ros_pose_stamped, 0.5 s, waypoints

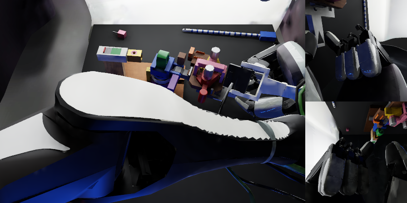R 537 -143 201, -55 62 -56, -83 -50 27, 21, tips 40 95 67, 43 49 71, 23 74 4, 38 72 -10, 49 71 -26. L 434 -139 40, 14 25 -96, 91 -40 2, 12, tips 35 -91 72, 34 -51 73, 17 -76 7, 31 -76 -4, 42 -80 -24. Camera 138 46 463, 56 0 -83, -4 -100 -3
right_pose: {position: {x: 0.5369, y: -0.1433, z: 0.2007}, orientation: {x: -0.736, y: 0.488, z: 0.453, w: 0.119}}
right_gripper: {position: 0.0211}
right_thumb: {thumb_x: 0.0399, thumb_y: 0.0954, thumb_z: 0.0668}
right_index: {index_x: 0.0429, index_y: 0.0486, index_z: 0.0714}
right_middle: {middle_x: 0.0230, middle_y: 0.0743, middle_z: 0.0045}
right_ring: {ring_x: 0.0380, ring_y: 0.0718, ring_z: -0.0095}
right_little: {little_x: 0.0494, little_y: 0.0705, little_z: -0.0260}
left_pose: {position: {x: 0.4336, y: -0.1393, z: 0.0400}, orientation: {x: -0.828, y: -0.542, z: -0.127, w: 0.069}}
left_gripper: {position: 0.0120}
left_thumb: {thumb_x: 0.0346, thumb_y: -0.0909, thumb_z: 0.0718}
left_index: {index_x: 0.0345, index_y: -0.0511, index_z: 0.0734}
left_middle: {middle_x: 0.0171, middle_y: -0.0764, middle_z: 0.0074}
left_ring: {ring_x: 0.0310, ring_y: -0.0756, ring_z: -0.0038}
left_little: {little_x: 0.0423, little_y: -0.0795, little_z: -0.0242}

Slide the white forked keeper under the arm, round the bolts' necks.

right_pose: {position: {x: 0.5369, y: -0.1436, z: 0.2007}, orientation: {x: -0.736, y: 0.488, z: 0.453, w: 0.120}}
right_gripper: {position: 0.0258}
right_thumb: {thumb_x: 0.0400, thumb_y: 0.0946, thumb_z: 0.0666}
right_index: {index_x: 0.0429, index_y: 0.0487, index_z: 0.0714}
left_pose: {position: {x: 0.4358, y: -0.1335, z: 0.0424}, orientation: {x: -0.830, y: -0.539, z: -0.127, w: 0.070}}
left_gripper: {position: 0.0000}
left_thumb: {thumb_x: 0.0345, thumb_y: -0.0912, thumb_z: 0.0719}
left_index: {index_x: 0.0345, index_y: -0.0510, index_z: 0.0735}
